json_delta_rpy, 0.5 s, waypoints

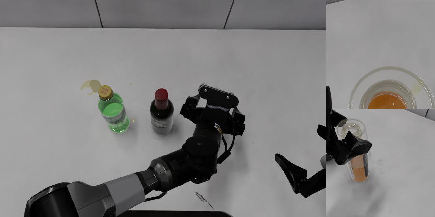R 238 -255 282, 70 45 -55, 54 -84 0, 99. L 363 -112 168, 72 -25 -65, -33 -94 0, 85. Camera 92 10 858, 35 1 -94, 2 -100 0

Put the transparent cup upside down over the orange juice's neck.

{"right": {"position": {"x": -0.1, "y": 0.1, "z": -0.1}, "rotation": {"roll": -0.1, "pitch": 0.1, "yaw": 0.0}, "grip": 1.00}, "left": {"position": {"x": -9.9, "y": 9.3, "z": 59.9}, "rotation": {"roll": -0.3, "pitch": -0.3, "yaw": -0.5}}}
